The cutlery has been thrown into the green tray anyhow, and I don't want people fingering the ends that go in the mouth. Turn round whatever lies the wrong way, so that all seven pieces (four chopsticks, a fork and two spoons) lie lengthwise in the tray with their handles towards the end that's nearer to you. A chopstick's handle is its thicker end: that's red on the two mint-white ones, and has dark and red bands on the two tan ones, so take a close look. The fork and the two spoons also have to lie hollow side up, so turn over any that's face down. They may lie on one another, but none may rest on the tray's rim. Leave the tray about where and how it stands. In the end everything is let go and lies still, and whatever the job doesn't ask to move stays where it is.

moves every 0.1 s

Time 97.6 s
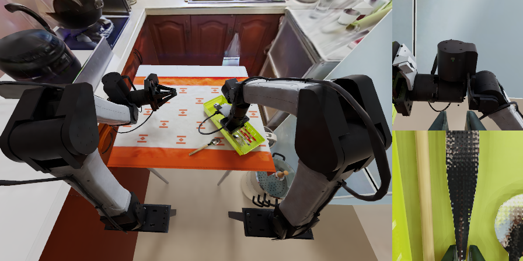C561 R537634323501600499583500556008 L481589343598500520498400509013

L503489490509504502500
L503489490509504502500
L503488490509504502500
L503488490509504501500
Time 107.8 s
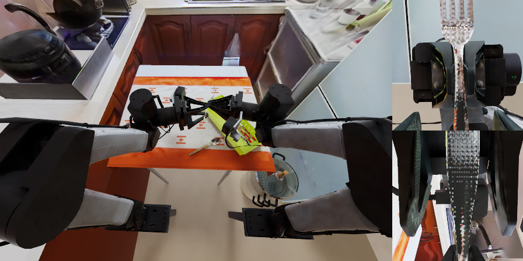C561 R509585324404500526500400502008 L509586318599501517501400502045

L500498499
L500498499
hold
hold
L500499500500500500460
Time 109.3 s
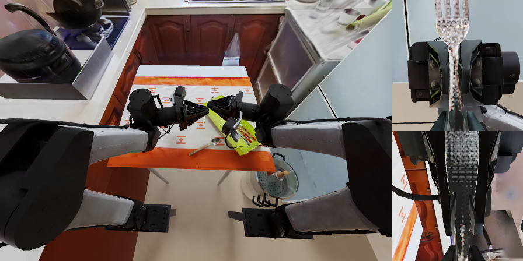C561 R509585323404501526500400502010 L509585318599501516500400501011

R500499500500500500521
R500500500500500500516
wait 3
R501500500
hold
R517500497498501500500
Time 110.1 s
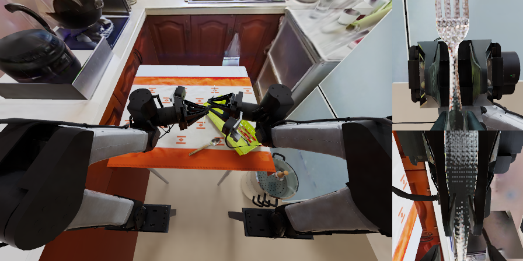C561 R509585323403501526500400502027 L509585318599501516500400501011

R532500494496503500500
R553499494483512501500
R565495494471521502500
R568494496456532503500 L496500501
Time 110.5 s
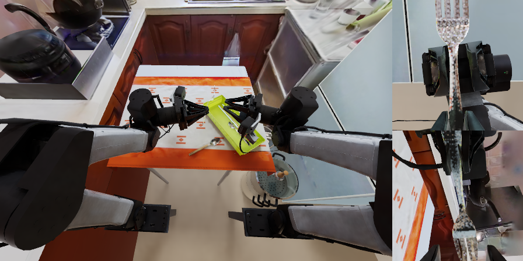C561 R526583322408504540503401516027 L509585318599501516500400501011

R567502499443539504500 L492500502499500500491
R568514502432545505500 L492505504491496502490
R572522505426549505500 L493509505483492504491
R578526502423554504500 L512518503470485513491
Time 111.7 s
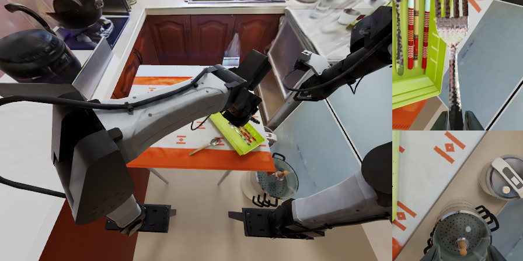C561 R587586329486595528582495557027 L547598318544586525566450556011

R511502467481510498500 L484561489507500585491
R504500475488505499500 L468557491508501568490
R503498483493503499500 L457552495507501551491
R503497488495502499500 L453546498504498535490
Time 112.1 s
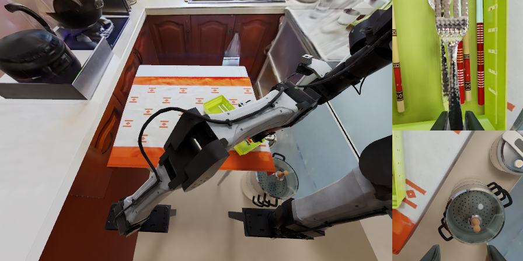C561 R588587325489598518585500553027 L551616313495595531586488549011

R503497490497501500500 L463542506504497522490
R503497491497501500500 L474538505503497515490
R503497491 L481534505502498511490
R502496491 L486522506502498508490
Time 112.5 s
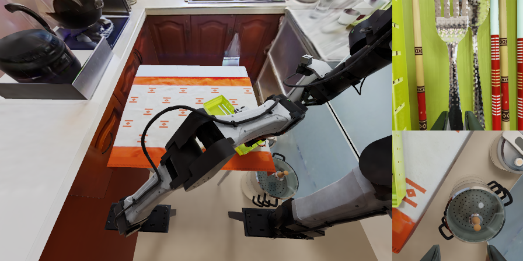C561 R588587324489598518585500553027 L546624313486594533587496549011

R503497491 L487516506502498508491
R503497492 L485513505502498508490
R503496492 L484512504501498509490
R503496491 L483513503501498510490
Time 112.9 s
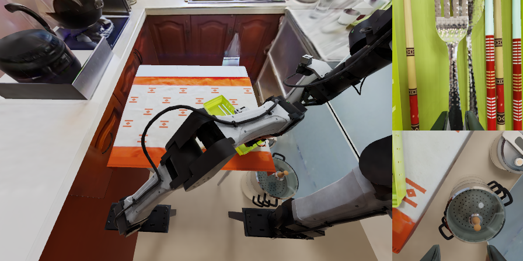C561 R588587324489598518585500553027 L547625314487593534587494549011

R503496492 L483511503501498510491
R503497492 L483511503501498510490
R503497492 L483511503500498509490
R503497492 L483511502500498509491
R503497492 L483511502500498509490
R502497492 L483511502500498509490
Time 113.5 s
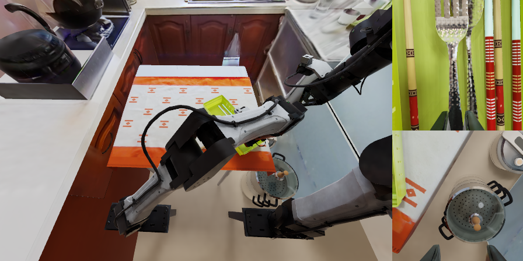C561 R588587324489598518585500552027 L547625314487593534587494549011

R502497493 L483511502500498509490
R501498495 L483511502500498509490
R501498496 L484511501500498509490
R501498497 L487510500500498508490
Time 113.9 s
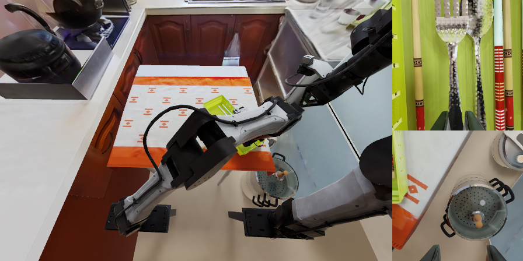C561 R588586323489598516585501552027 L544627315483592534586497550011

R502498497 L491506499500499505490
R502498497 L495502499500499503490
R502498497 L496500499
R501498498 L497500499
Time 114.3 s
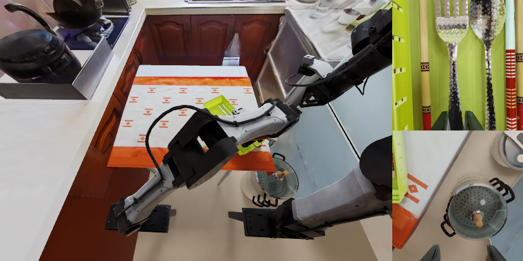C561 R588586323489598516586501552027 L543628315481592534586499551011

R501498498 L497500499
R501499498 L497500499
R501499498 L497500499
R501499498 L497500499
L497500499
L498500499
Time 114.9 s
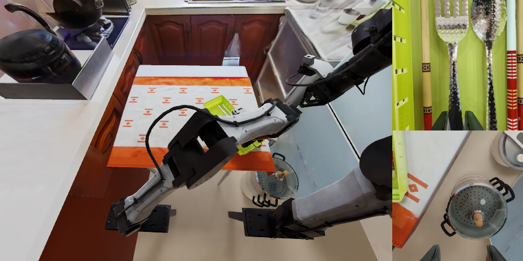C561 R588586323489598516586501552027 L543628315480592534586500551011

hold
hold
hold
hold
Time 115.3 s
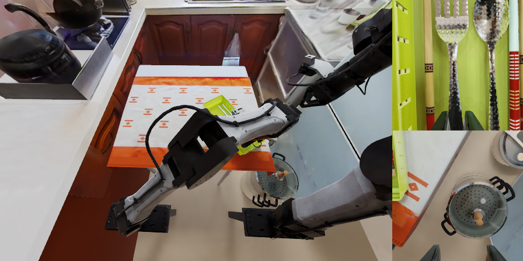C561 R589586323489598516586501552027 L543628315479592534586500551011

hold
hold
hold
hold
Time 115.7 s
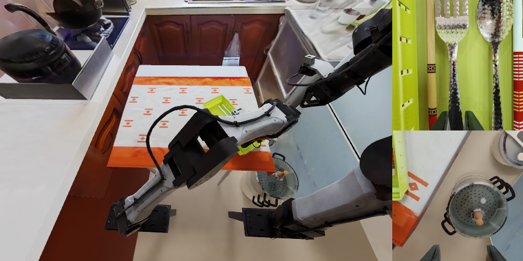C561 R589586322489598516586501552027 L542628314479592534586501551011

L501498500
L501498500
L502501501
L502504501
L503506501
L503508501
L504509502
L504509502
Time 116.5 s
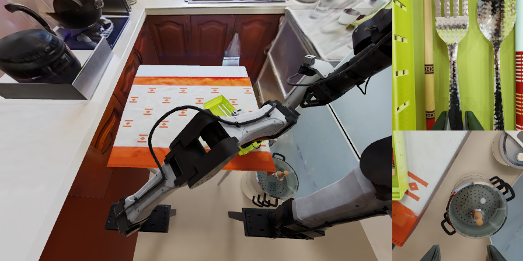C561 R589586322489598516585501552027 L542630315478592534586502551011

L503510501
L503511501
L502511500
L501512500
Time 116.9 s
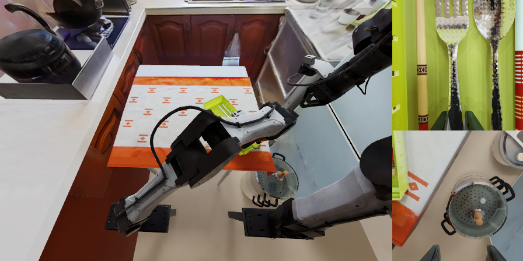C561 R589586322489598516585501552027 L543632315479592534586501551011

L501513500
L500500500
L500500500500500500490
hold
hold
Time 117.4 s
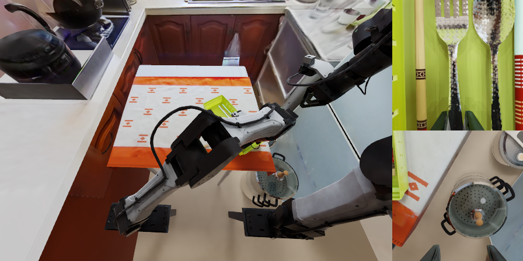C561 R589586322489598516585501552027 L543632316478591535586501551011

R500500500500500500517 L500500500500500500514
R500500500500500500517 L500500500500500500507
R500500500500500500509 L500500500500500500505
hold
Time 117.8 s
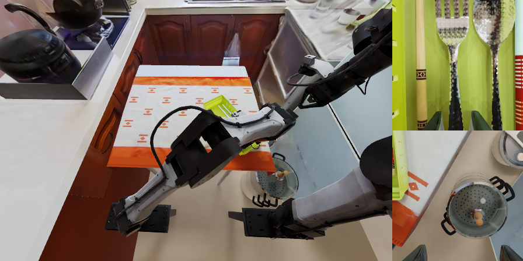C561 R589586322489598516585501552044 L543632316478591535586501551018

hold
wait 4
L502490498
L503479496
L505459493
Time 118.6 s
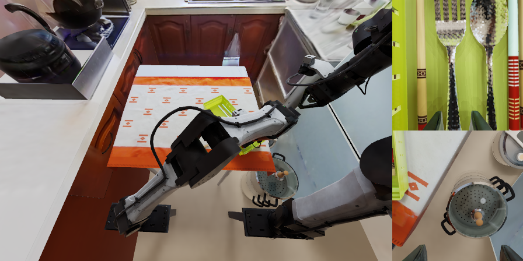C561 R589586322489598516585501552044 L543629316479591536586500552018

L504444489
L501446487
L496458485497501503500
R490504498498505501500 L477478486494503506500
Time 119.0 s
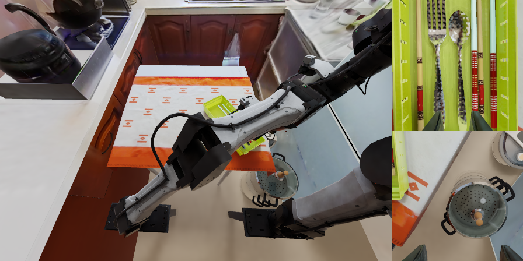C561 R589586322489598516586501552044 L546611315483591538585495552018

R481507496497510502500 L462490489491504506500
R459515491493523504500 L445487491490508504500
R440520487491533505500 L439469498491510496500
R429522486490542505500 L438457503494513489500
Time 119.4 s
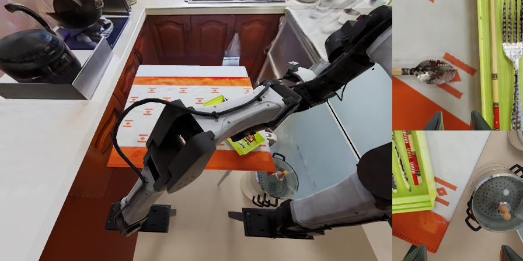C561 R575591319488599508593508536044 L526610312473592528587511548018

R428522487491549504500 L441457504495515487500
R430524489491554502500 L444466502496518488500
R431525490491556500500 L445473501496520489500
R430525490492557498500 L444477500497522491500
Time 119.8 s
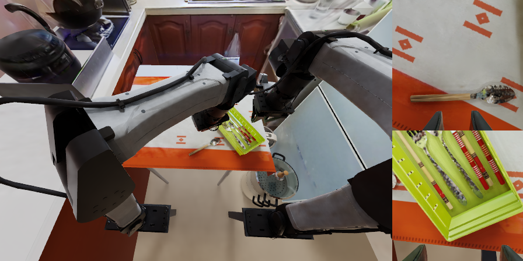C561 R550598314489599501599511494044 L502600313483595525592507538018

R431526489493558497500 L443475500499523491500
R431529489494559496500 L443473500502524492500
R432533489494560495500 L442473500504524492500
R433537490495559494500 L442474500506525494500
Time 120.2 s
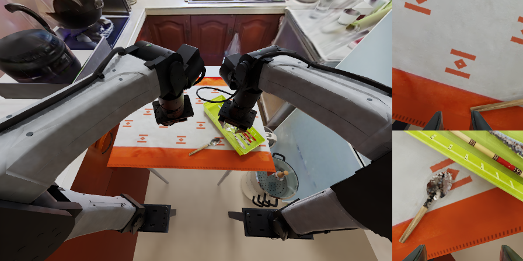C561 R526605309494600499585505448044 L478592314490596527597503526018

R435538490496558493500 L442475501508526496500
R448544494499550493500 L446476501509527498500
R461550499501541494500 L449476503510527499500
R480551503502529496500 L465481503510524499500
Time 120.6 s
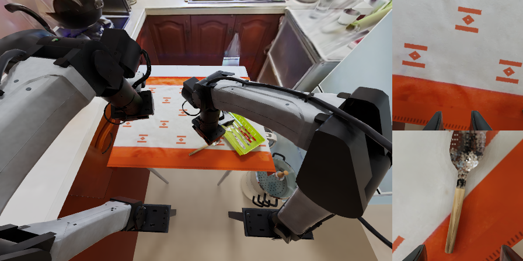C561 R508618306498600496558498418044 L455585314495594532599501512018

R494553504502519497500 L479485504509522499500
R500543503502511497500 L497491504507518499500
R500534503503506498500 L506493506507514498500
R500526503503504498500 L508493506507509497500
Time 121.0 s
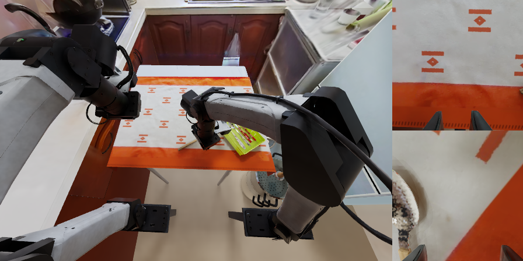C561 R507628306499600497548498412044 L450584313497594534600503500018

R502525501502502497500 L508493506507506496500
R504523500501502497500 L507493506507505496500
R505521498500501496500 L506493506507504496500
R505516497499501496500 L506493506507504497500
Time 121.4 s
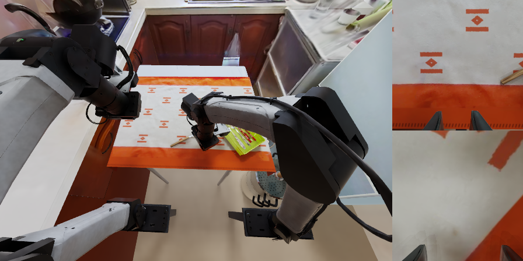C561 R506632307497600499547501412044 L451584313498594534600503498018

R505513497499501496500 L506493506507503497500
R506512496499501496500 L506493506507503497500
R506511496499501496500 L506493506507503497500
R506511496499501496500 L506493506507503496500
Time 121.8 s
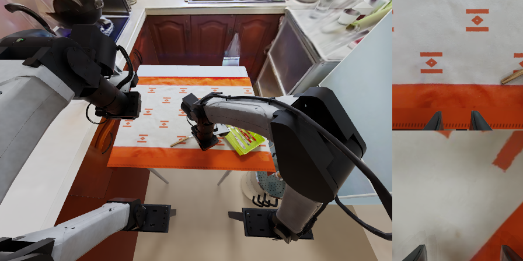C561 R506633308497600500547501412044 L451584313498594534600503498018

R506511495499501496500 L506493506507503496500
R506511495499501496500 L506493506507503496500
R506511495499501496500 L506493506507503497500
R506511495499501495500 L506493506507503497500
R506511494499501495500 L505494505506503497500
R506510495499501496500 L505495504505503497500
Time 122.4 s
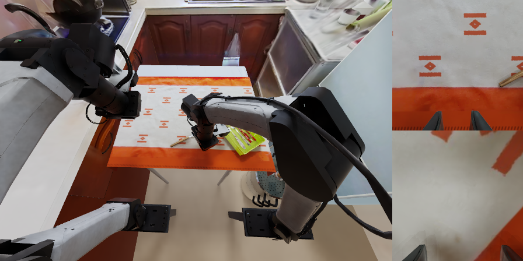C561 R506633308498600500547501412044 L451583314499593536600502497018

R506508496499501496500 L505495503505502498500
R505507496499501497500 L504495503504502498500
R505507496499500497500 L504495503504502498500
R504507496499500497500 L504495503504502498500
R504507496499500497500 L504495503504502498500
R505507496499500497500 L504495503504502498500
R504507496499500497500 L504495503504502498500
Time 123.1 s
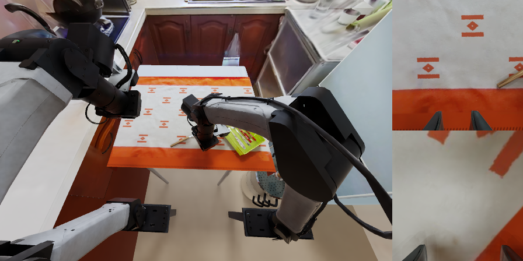C561 R506634307498600500546500411044 L452583314500593537600501496018

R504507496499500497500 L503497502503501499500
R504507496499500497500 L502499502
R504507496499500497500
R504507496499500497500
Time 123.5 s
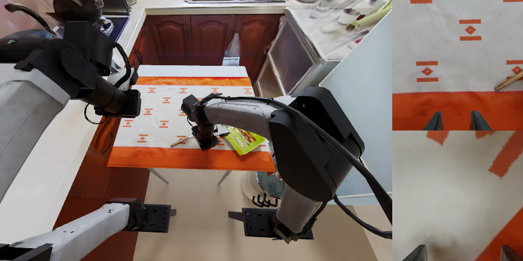C561 R507634307499600499546500411044 L452582315501592539600501495018

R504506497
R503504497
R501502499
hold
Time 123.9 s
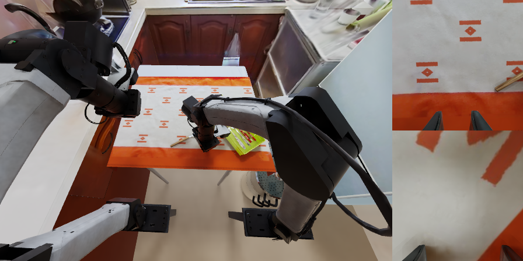C561 R507635307500600499546499411044 L452582315501592539600501495018

hold
R501489499
R501477499
R496463501
R490450505
R472457513
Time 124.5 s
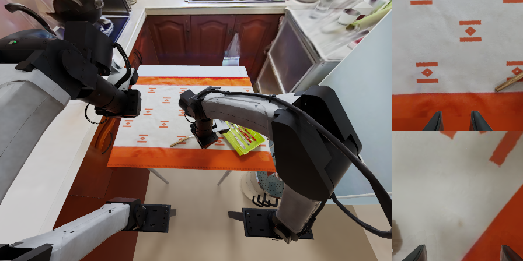C561 R505627309500600499547499412044 L452582315501592539600501495018

R459472516
R454498516498501498500
R458520513496502497500
R476524506496503496500
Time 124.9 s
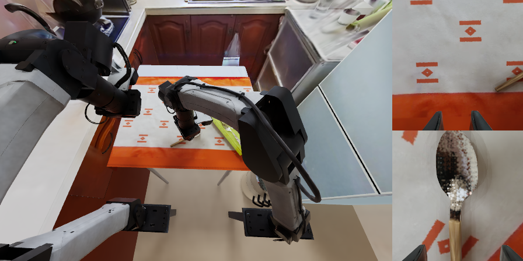C561 R489627316500600500547500412044 L452582315501592539600501495018

R488518503497503498500
R496510501
R497507502
R497509502
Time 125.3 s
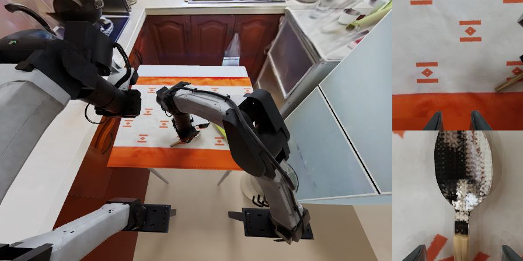C561 R488632316502600498546498411044 L452582315501592539600501495018

R497512502
R499512501
R499510501
R499506501
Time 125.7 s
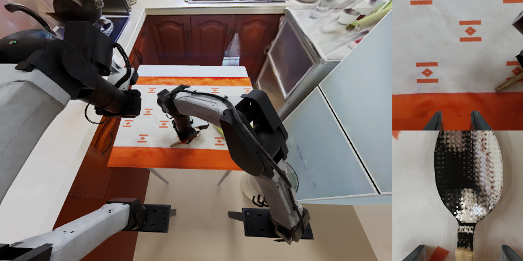C561 R487635316502600498546498411044 L452582315501592539600501495018

R499504500
R499504500
R499504500
R499504500
R499504500
R499504500
R499504500
R499504500500500500460
R499504500500500500460
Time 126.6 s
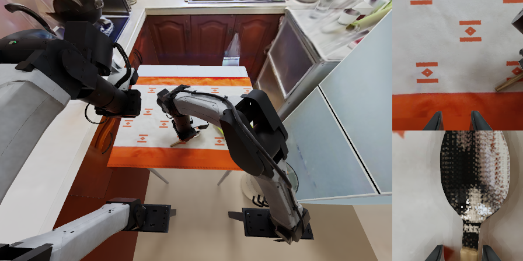C561 R487635317501600499545499411023 L452582315501592539600501495018

R500503499499500500478
R501503498499500500494
R501503498499500500494
R500503498499500500494
R501503498
R501503498
R501503498
R501503498
R501496498
R501488498
R501467498
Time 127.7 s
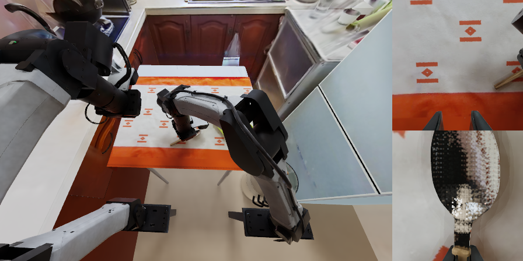C561 R487635317501600499545498411007 L452582315501592539600501495018

R501445498
R506432504500493500494
R515429506500486500494
R537447512498467499494
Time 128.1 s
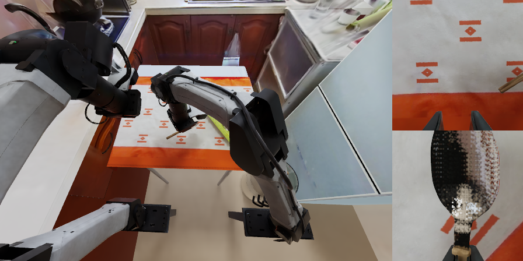C561 R486619320500600500552500415007 L452582315501592539600501495018

R556463521498451498494
R569475530499437498494
R571478534500428500494
R567479534501421502494
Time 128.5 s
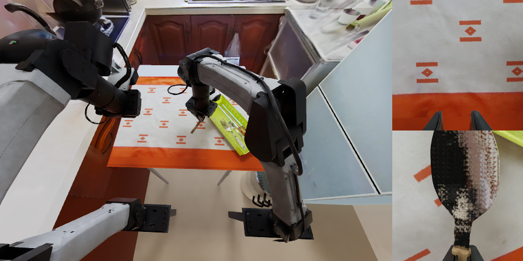C561 R507617330503600496587496451007 L452582315501592539600501495018

R564479535501416503494
R560484534502417503494
R559487536502418503494
R545507530503433503494
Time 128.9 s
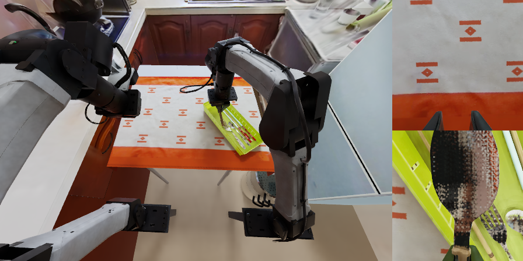C561 R526615340502600497599499516007 L452582315501592539600501495018

R531526522502447502494
R513538512501465501494
R500538508501478502494
R494527509503487503494
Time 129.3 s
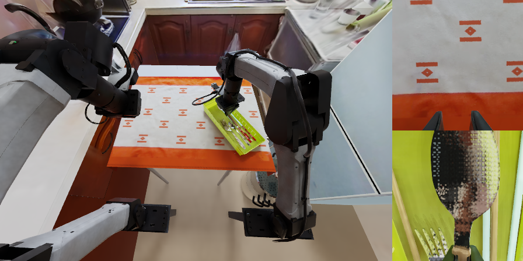C561 R534626342504600494588500547007 L452582315501592539600501495018

R494517511505493503494
R494512510504496503494
R494511508504497503494
R495509506503497503494
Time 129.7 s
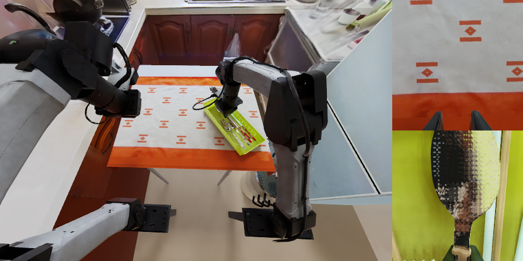C561 R534631343503600497587499550007 L452582315501592539600501495018

R495507504502498503494
R495502505502498503494
R495500505502498503494
R496500504501498502494
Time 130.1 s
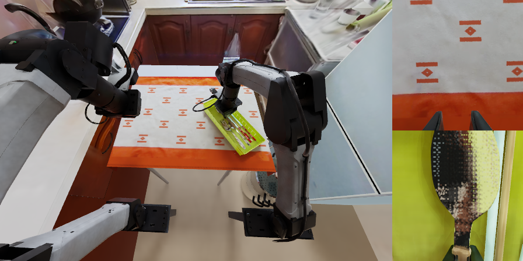C561 R533633343503600498586499550007 L452582315501592539600501495018

R496499503
R496499502
R496499502
R496498502
R496498502
R496498502
R496498502
R496498502
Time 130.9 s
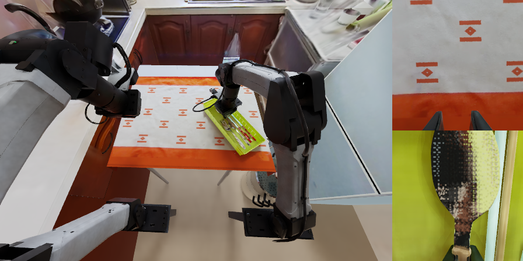C561 R533633343503600498586499551007 L452582315501592539600501495018

R496498502
R496498502
R497498502
R497498503
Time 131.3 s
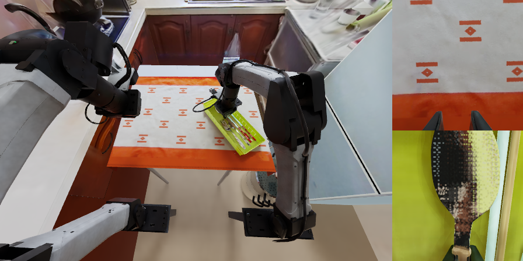C561 R533633343503600498586499552007 L452582315501592539600501495018

R497498503
R498498503
R498498502
R498498501
R498498502
R498498501
R498498502
R498498502
R498498502
R498498502
R498498501500500501514
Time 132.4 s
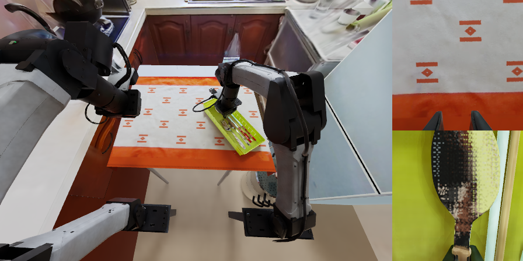C561 R533633344503600498586499552007 L452582315501592539600501495018

R498498501500500501510
R498498501500500501508
R498499501
R498499501
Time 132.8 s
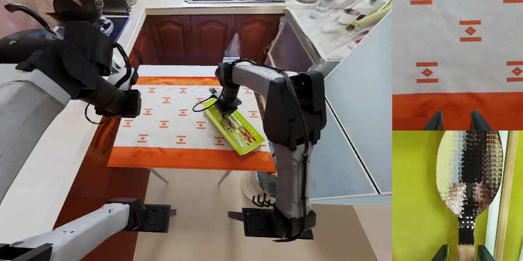C561 R533633344502600498585499552017 L452582315501592539600501495018

hold
hold
R499499499
R499487499
R499476499
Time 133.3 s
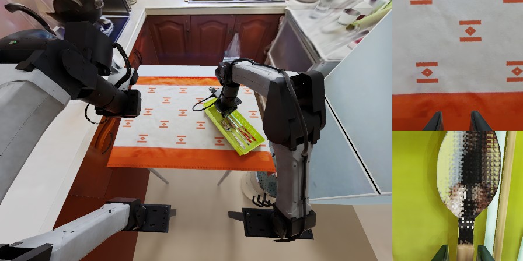C561 R533631345502600499585499552017 L452582315501592539600501495018

R503454496500501503500
R507438491500501505500
R520430480500502512500
R531421473503503518500
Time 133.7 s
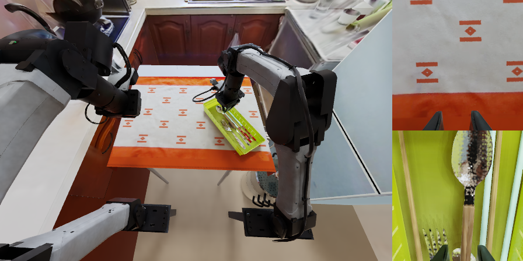C561 R534618344496600499585504552017 L452582315501592539600501495018

R542419468508504523500
R545426465510503526500
R540434464514500527500
R534439466517498527500
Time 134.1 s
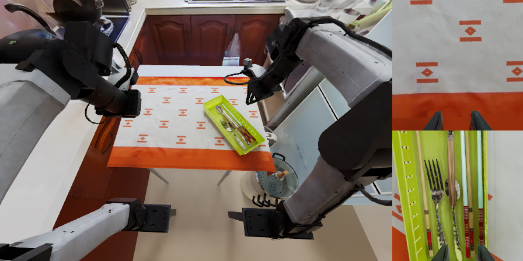C561 R551596334473596510586519547017 L452582315501592539600501495018

R530442468520497525500
R528441471523497523500
R518452476520496518500
R510463481516496513500
